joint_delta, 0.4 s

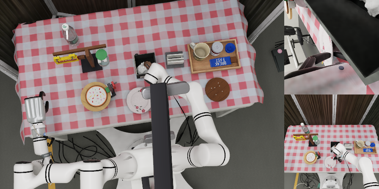R joints 84 -110 46 -42 79 77 -73, 337 -32 32, -39 72 -58, 29 -50 -82, 4, tips 2 85 125, 4 115 131, -8 89 82, -26 88 79, -46 93 78. L joints -8 -67 -1 -88 81 88 5, 352 436 215, 52 -25 -81, 85 9 52, 25, tips -3 71 131, -1 119 138, 9 85 83, 27 86 78, 45 93 75. Camera 37 37 1814, 17 -2 -99, -14 -99 0

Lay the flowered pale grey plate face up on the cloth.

R499499500498500499501520t500495502i500506503m500500500l500500500 L500500500500500500500505t500501500i500499500l500500500
